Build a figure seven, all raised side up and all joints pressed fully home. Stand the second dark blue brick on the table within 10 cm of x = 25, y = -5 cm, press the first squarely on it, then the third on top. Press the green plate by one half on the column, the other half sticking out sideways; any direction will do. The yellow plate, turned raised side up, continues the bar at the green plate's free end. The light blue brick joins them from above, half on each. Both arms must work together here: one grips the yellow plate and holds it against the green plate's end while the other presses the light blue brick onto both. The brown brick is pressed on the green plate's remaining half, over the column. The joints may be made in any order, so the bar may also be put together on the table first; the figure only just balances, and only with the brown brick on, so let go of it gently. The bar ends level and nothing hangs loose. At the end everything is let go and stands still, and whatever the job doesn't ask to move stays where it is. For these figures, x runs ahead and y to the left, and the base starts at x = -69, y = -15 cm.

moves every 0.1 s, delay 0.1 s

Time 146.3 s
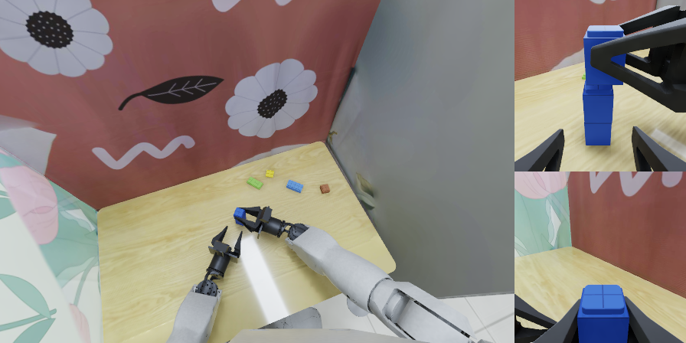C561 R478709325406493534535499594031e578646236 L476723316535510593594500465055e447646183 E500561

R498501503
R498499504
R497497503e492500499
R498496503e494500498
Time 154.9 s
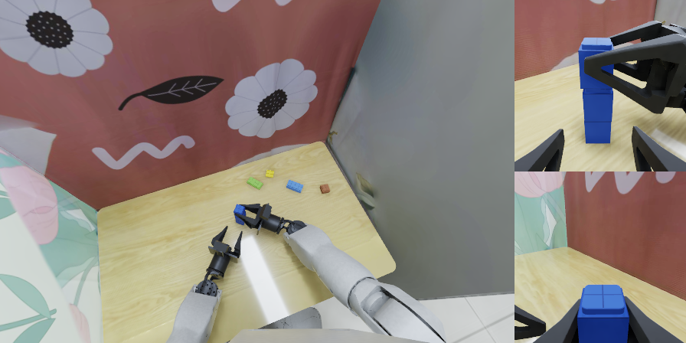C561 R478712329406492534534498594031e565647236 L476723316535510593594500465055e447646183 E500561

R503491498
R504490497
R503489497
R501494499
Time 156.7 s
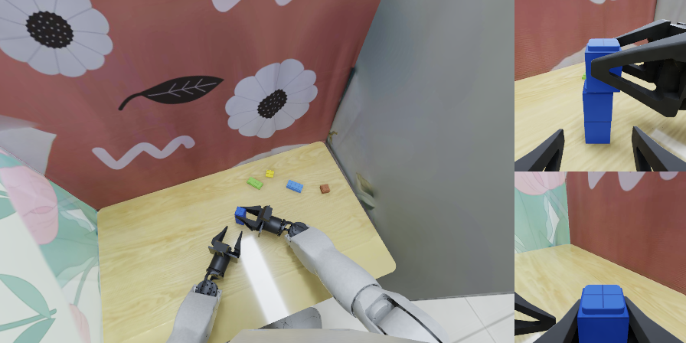C561 R479712328406494534534499594031e566648233 L476723316535510593594500465055e447646183 E500561

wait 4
R500499501
R499499502
R499499502
R498498502
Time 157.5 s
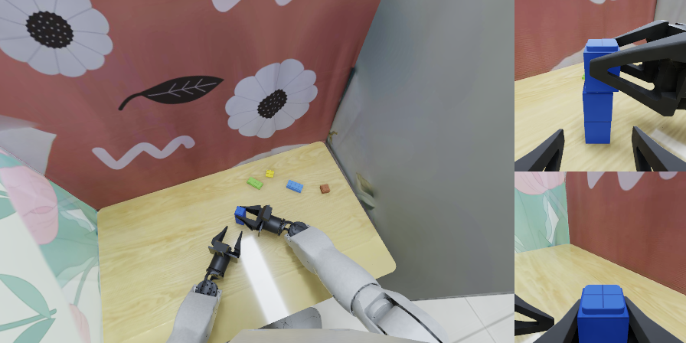C561 R479712328406494534534499594031e566647233 L476723316535510593594500465055e447646183 E500561

R499498502
hold
hold
hold
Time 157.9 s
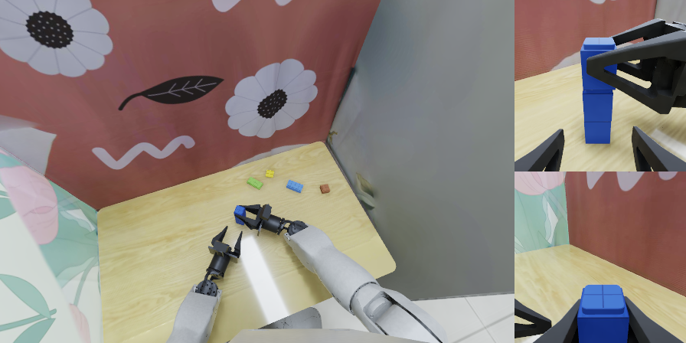C561 R478712329406493534534499594031e565647234 L476723316535510593594500465055e447646183 E500561

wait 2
R500500500
hold
R500500501
R499500501
hold
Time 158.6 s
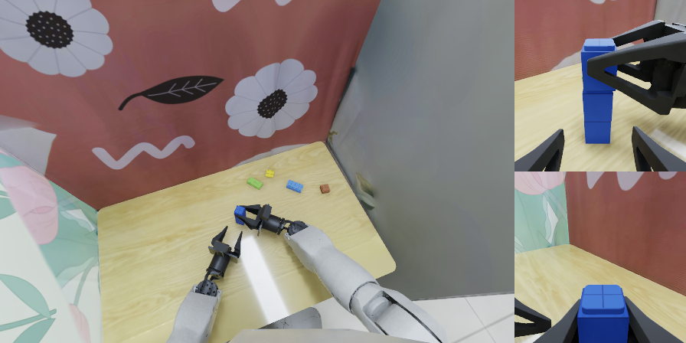C561 R478712329406493534534499594031e565647234 L476723316535510593594500465055e447646183 E500561

R499501501
hold
R500501500
R500501499
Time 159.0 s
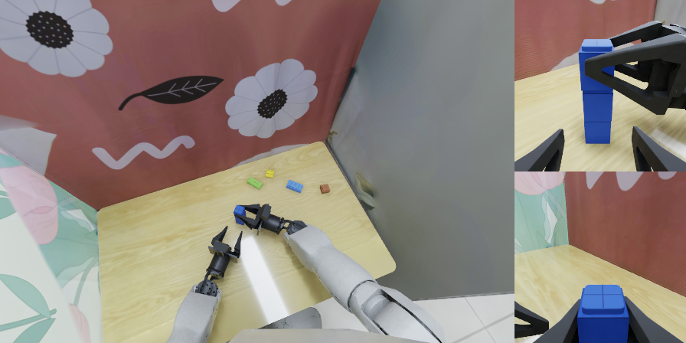C561 R478712329406493534534499594031e564647235 L476723316535510593594500465055e447646183 E500561

R501502499
R501503499
R501504498e493499498
R501505497e493499497
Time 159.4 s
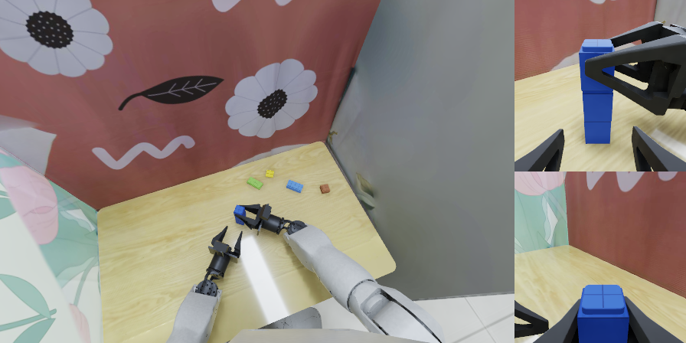C561 R478712329406492534534498594031e564647235 L476723316535510593594500465055e447646183 E500561

R500505497
R500507494
R501507495
R501506496
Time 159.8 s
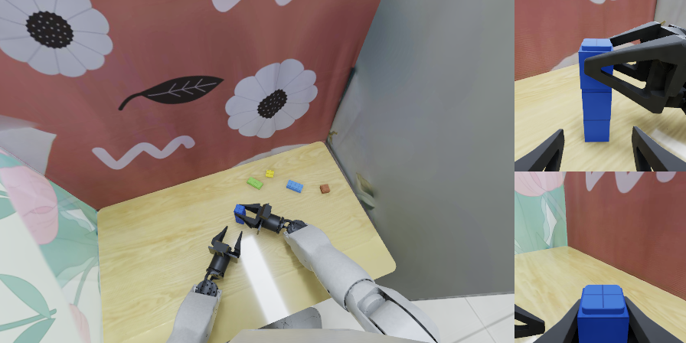C561 R478712330406491534535498594031e562647236 L476723316535510593594500465055e447646183 E500561

R502505497
R502505497
R502505496
R501504497
R501503497
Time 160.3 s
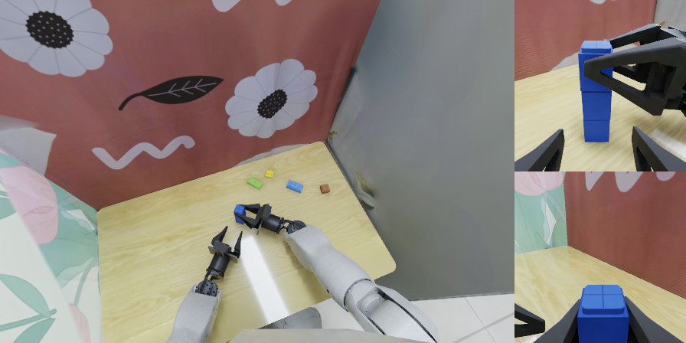C561 R478713330406492534535498594031e562647236 L476723316535510593594500465055e447646183 E500561

R500502497
R500501498
R501501498
R501501498
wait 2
R499499500
R499497500
R499497500500500500525
R500498500500499500525
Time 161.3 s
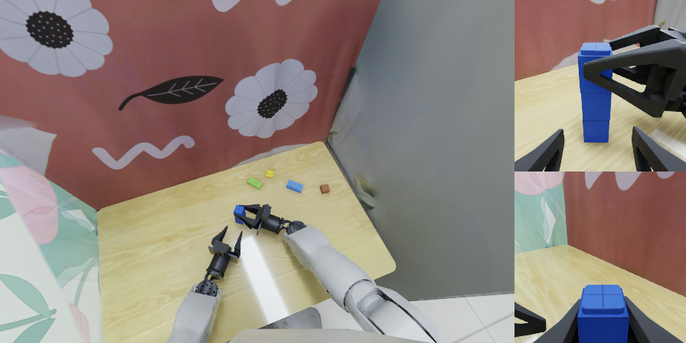C561 R478714329406492535535499594035e562647236 L476723316535510593594500465055e447646183 E500561

R501497502500500500517
R500493506
R500492506
R500493505
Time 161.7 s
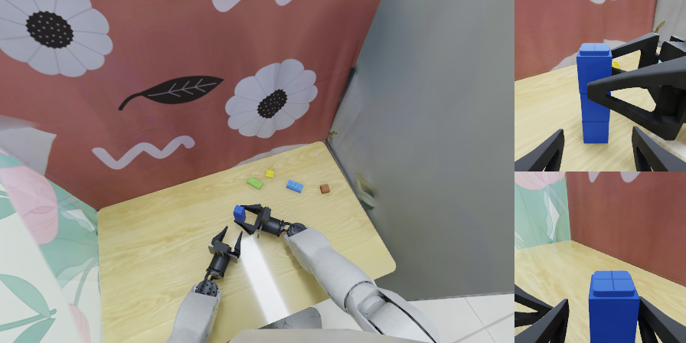C561 R478716328406494534534500594054e562647235 L476723316535510593594500465055e447646183 E500561

R500494504
R509497499 L500489500
R519500495 L500479501
R531502492 L500468500
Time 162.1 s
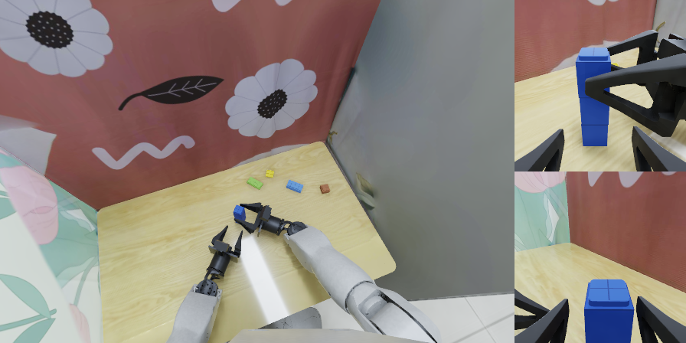C561 R479713328406493534534499594054e564647234 L477720316535510593594499465055e447646182 E500561

R537505489499500498500 L497465499
R536505490499500497500 L495467498
R534503498497501493500 L498469502499499501500
R530498508496501491500e524499486 L502467507497498501500
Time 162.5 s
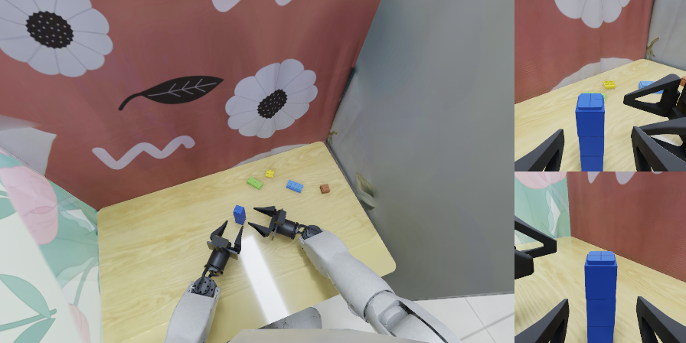C561 R492716325406497534534499594054e573648229 L477707316536510593593499464055e445644175 E500561

R529494513497501490500e523498490 L504464510497498501500
R525494515496501489500 L508474519495498501500
R522494516496500488500 L512486528492497503500
R520495516496501489500 L514490531492497503500
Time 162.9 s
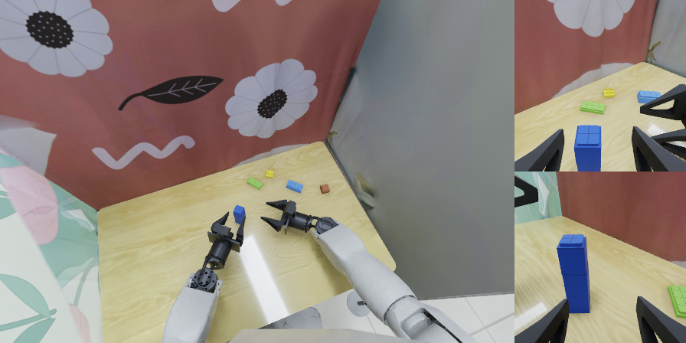C561 R503715331407513535536500593054e582648226 L479698321534519592594498466055e444643173 E500561

R523495519495501487500 L516488530494498502500
R525494523494501485500 L516492527494498502500
R518491520498500491500 L508496517497498501500
R519493522498501491500 L502496507
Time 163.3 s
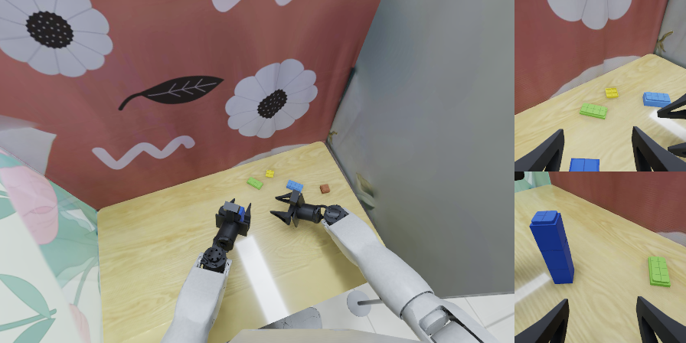C561 R511715337412533534537502593054e590646227 L485695332531529591595498469055e448646180 E500561

R523499524495501486500
R516500516497500490500 L499502498
R519498521498501490500
R522504523495501487500
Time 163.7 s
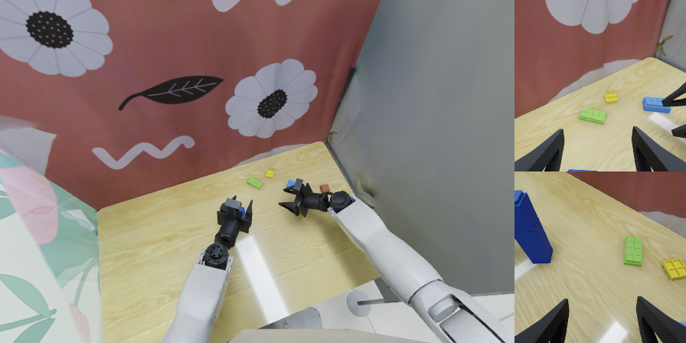C561 R519716344419548533538501592054e594644233 L485694333530528591595498469055e449646181 E500561

R518502519497501490500
R518500523498501490500
R522508521495501487500
R519508517495501490500
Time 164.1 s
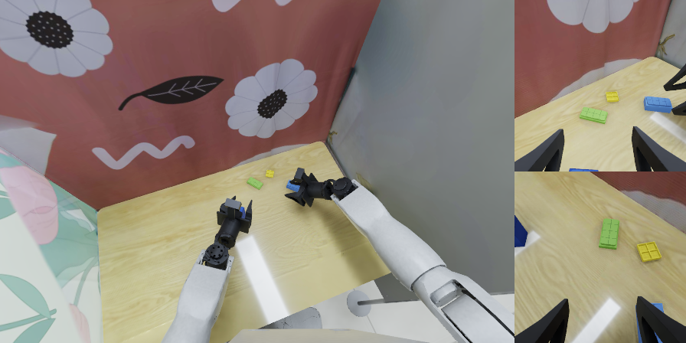C561 R526717352428562531540500592054e596641239 L485695333530528591595498469055e449646181 E500561

R516502517497501492500
R514503515497500492500
R512503514497500493500
R511502513498500494500
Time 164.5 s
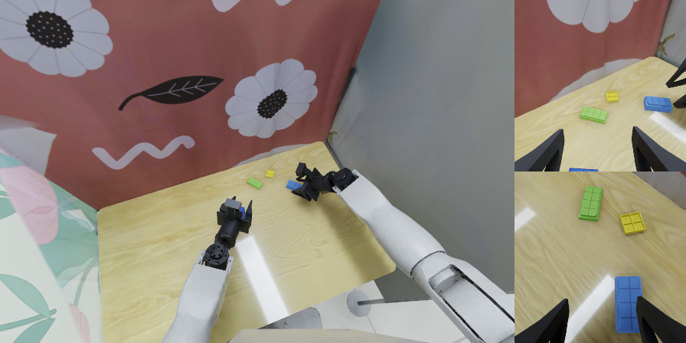C561 R533721357437572528541500591054e596639246 L485695333530528591595498469055e449646181 E500561

R507500509499500495500
R504500506499500496500
R503501505499500497500
R505501505498500497500
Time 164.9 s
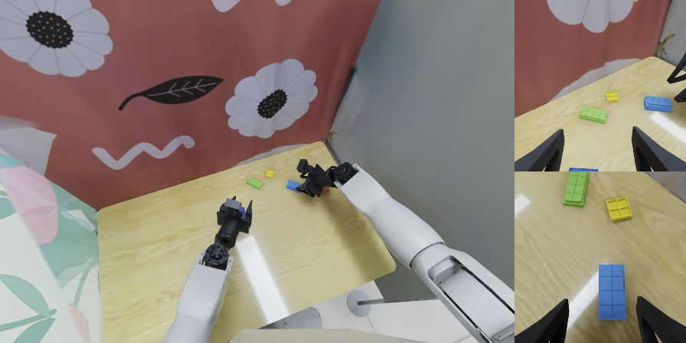C561 R537722360442577527541499591054e596638250 L485695333530528591595498469055e449646181 E500561

R504500506498500497500
R503499507499500497500
R500499506
R498498503
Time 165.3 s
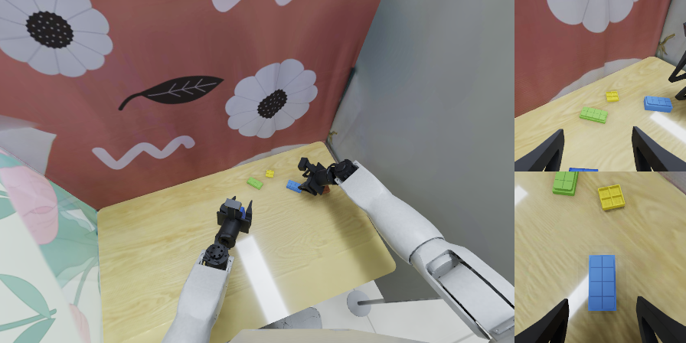C561 R539723362445580526542499591054e595637252 L485695333530528591595498469055e449646181 E500561

R497498500
R498498500
R498499500
R498499500
R498498500
R498498500
hold
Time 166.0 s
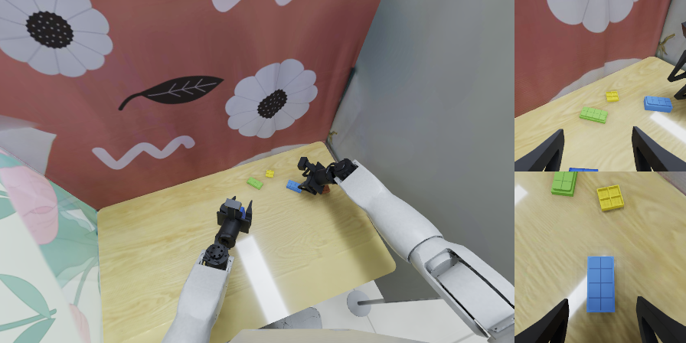C561 R539723363445580526542499591054e595636253 L485695333530528591595498469055e449646181 E500561

hold
R497505502
R494512503
R489517505
R487517505
R488515505
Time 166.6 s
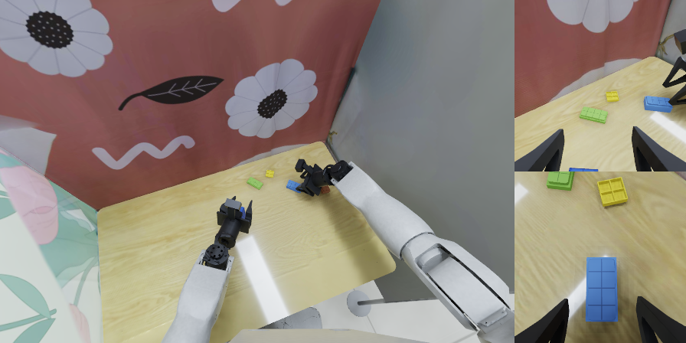C561 R537729363446580525541500591054e590636255 L485695333530528591595498469055e449646181 E500561

R493508504
R495506504
R496506504
R498506505
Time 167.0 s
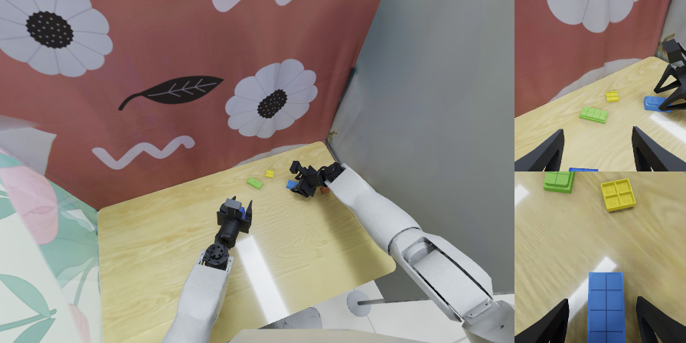C561 R534733364445580525541500591054e585636259 L485695333530528591595498469055e449646181 E500561

R496504503
R495504502
R496504502
R497504502
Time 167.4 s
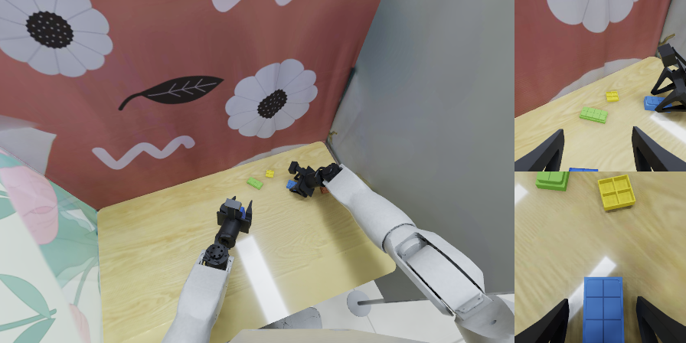C561 R532736365445580525541500591054e581635261 L485695333530528591595498469055e449646181 E500561

R497502503
R497502503
R498500503
hold
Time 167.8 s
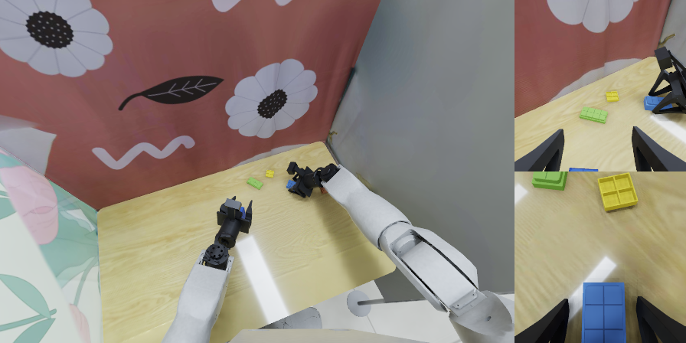C561 R531737366445580525541500591054e579635262 L485695333530528591595498469055e449646181 E500561

hold
hold
hold
R501500500500500499467
R501500500500500499467
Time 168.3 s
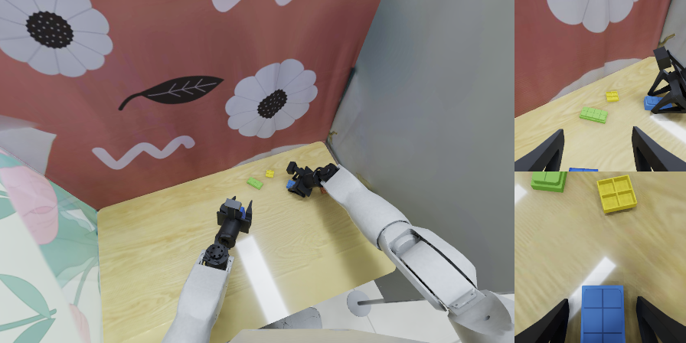C561 R531737366445580525541500591048e579635263 L485695333530528591595498469055e449646181 E500561

R500499500500500500481
R500498500500500500491
R501499500500500500491
R501499500500500500491
R500491500
R499483501
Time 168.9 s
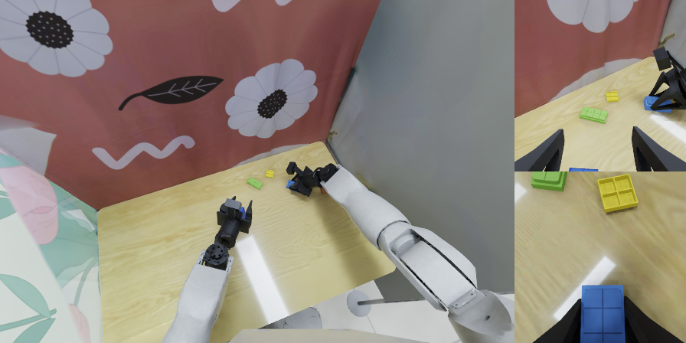C561 R531737366446580525541500591031e580635262 L485695333530528591595498469055e449646181 E500561

R495471501
R492465498501500500490
R479476496501502501490
R470492494499504501490
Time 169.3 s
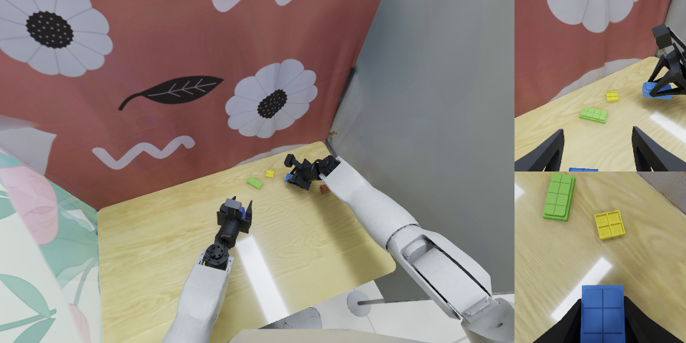C561 R528725368446580527542497591031e584636259 L485695333530528591595498469055e449646181 E500561

R462498494499504500490
R455499492499503501490
R455500494500503501490
R465501496
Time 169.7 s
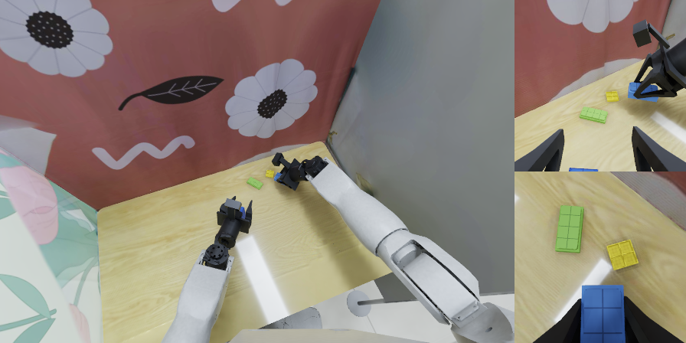C561 R516724368449580530548498588031e579638257 L485695333530528591595498469055e449646181 E500561

R469502495499502501490
R474503497
R483503497499502500490
R486503498
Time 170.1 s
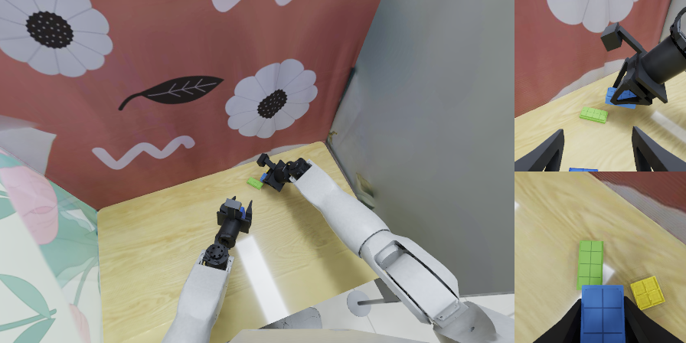C561 R503724367448580531550499587031e571639257 L485695333530528591595498469055e449646181 E500561

R486504498500502500490
R489503499
R489504499
R493506500
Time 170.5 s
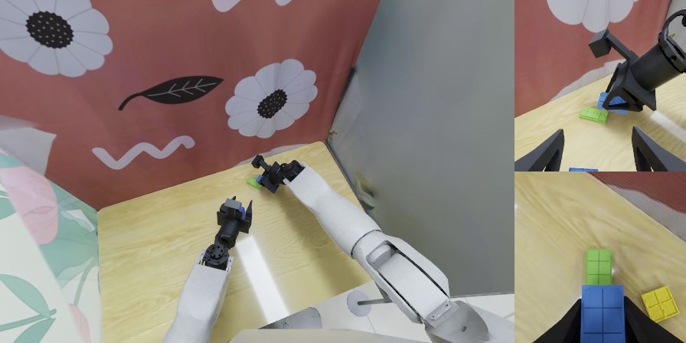C561 R499726366449580532552499585032e567639258 L485695333530528591595498469055e449646181 E500561

R497506500
R497503502
R497503503
R497503503
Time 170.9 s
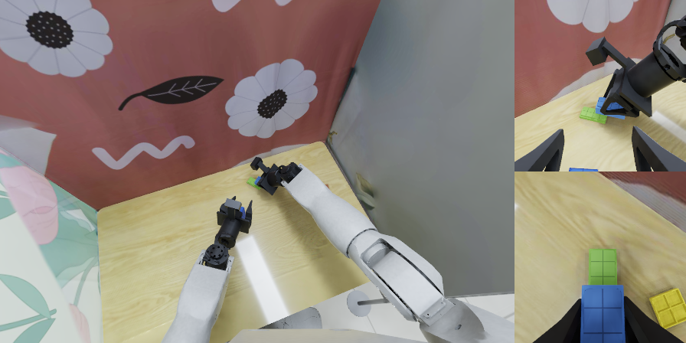C561 R498729366450580532552499585032e565638259 L485695333530528591595498469055e449646181 E500561

R497503502
R497502501
R497501501
R498500501
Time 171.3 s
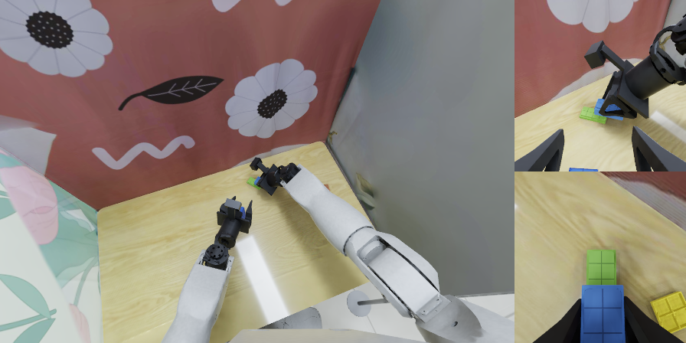C561 R498731366450580532552499585032e563637260 L485695333530528591595498469055e449646181 E500561

R499499501
R499498501
R499498500
R499498500
hold
R499502500
R498504500
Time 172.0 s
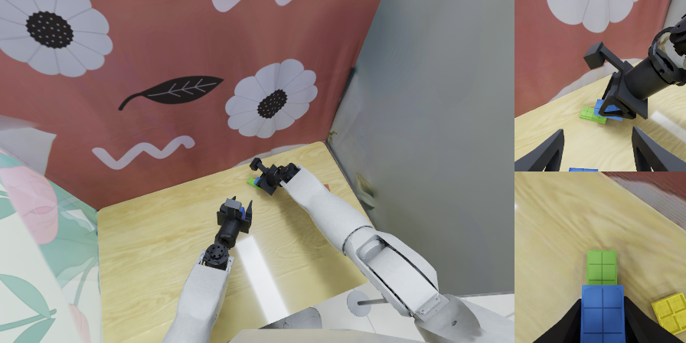C561 R498731367449580532552499585032e562637260 L485695333530528591595498469055e449646181 E500561

R497503501
R497502501
R498501502
R498500502
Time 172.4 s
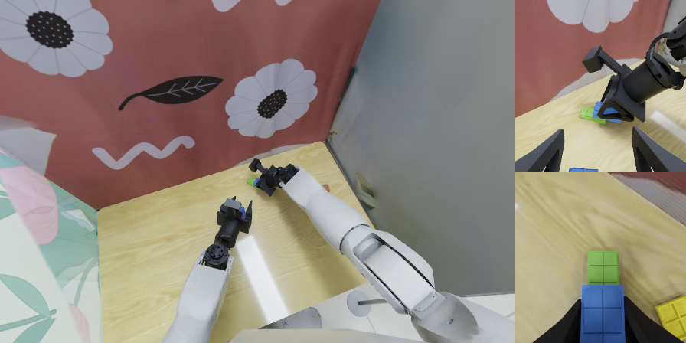C561 R497733367449580532552499585032e561636261 L485695333530528591595498469055e449646181 E500561

R498500501
hold
hold
R499499500
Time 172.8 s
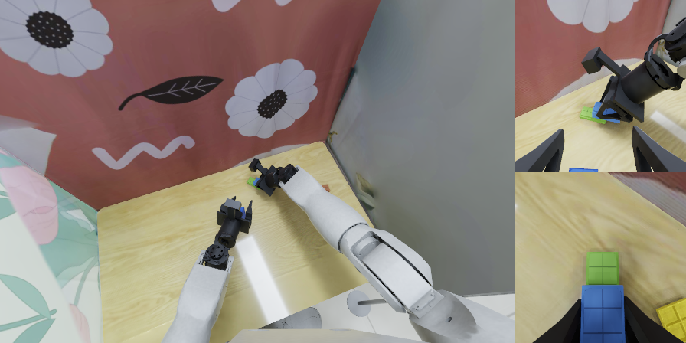C561 R497733367449580532552499585032e560636262 L485695333530528591595498469055e449646181 E500561

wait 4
R500500500
R501501500
R500501500
R500501500
hold
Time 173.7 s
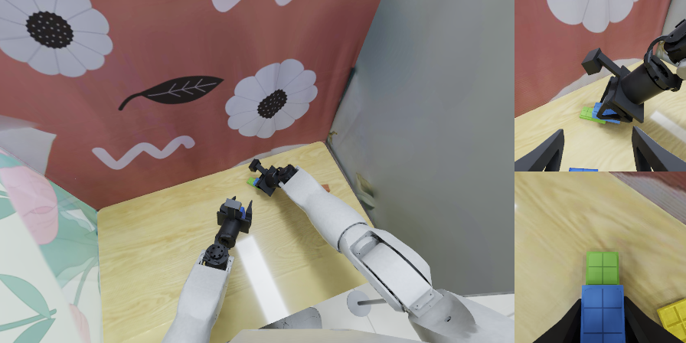C561 R497734367449580532552499585032e559636262 L485695333530528591595498469055e449646181 E500561

R500500501
R500501501
hold
R499500500
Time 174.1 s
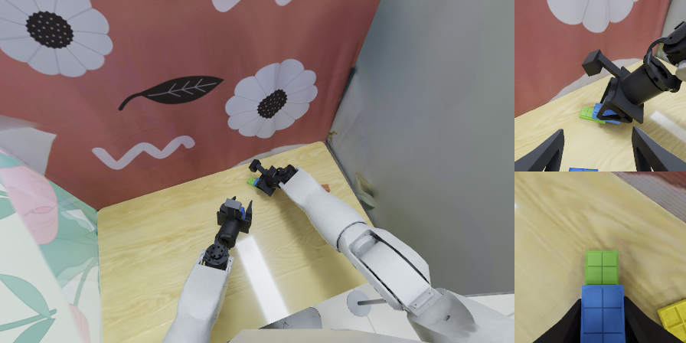C561 R497735367449580532552499585032e559635263 L485695333530528591595498469055e449646181 E500561

hold
R500501500
hold
R501502499
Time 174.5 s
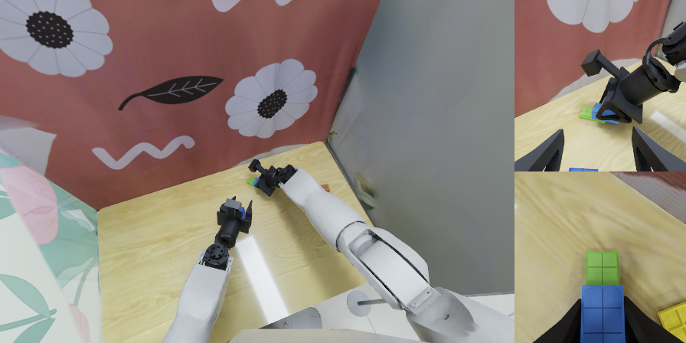C561 R496735367449580532552499585032e558635263 L485695333530528591595498469055e449646181 E500561

R502503498
R502504498
R502505497
R503506497
